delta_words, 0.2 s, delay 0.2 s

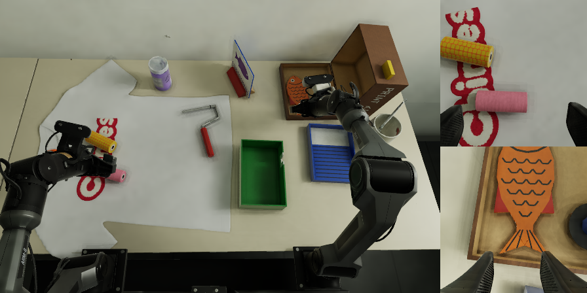R 313 794 481, -7 88 47, 99 0 15, 41. L -302 686 255, 9 88 46, 98 0 -20, 88. Camera 874, 3 92 39, 100 -3 0

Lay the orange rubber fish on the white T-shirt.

R right 10 down 5 away 9 tipaway 1 open 1 L right 0 tipaway 0 open 1
